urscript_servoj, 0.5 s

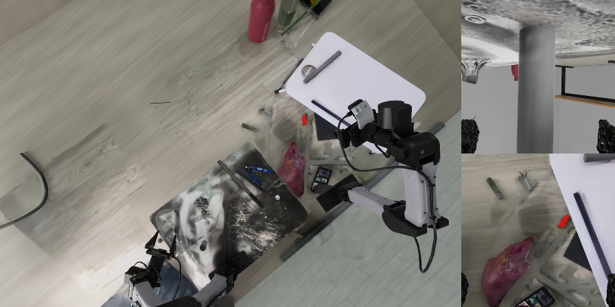R joints -14 78 98 -83 -6 -13, 280 -363 571, 46 -1 -89, -1 -100 0, 94. L joints 53 115 67 -60 62 -69, 293 450 336, 60 -66 -45, 74 68 -1, 78. Camera 374 56 1330, 6 -4 -100, -56 -83 0
servoj([-0.2520, 1.3575, 1.7125, -1.4499, -0.1012, -0.2255]) # right
rq_move(0) # right
servoj([0.9201, 2.0152, 1.1657, -1.0479, 1.0739, -1.2089]) # left
rq_move(44) # left

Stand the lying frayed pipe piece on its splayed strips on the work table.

servoj([-0.2357, 1.4345, 1.6343, -1.2709, -0.1214, -0.2427]) # right
rq_move(84) # right
servoj([1.0282, 2.0428, 1.2858, -1.3088, 1.0172, -1.0201]) # left
rq_move(43) # left
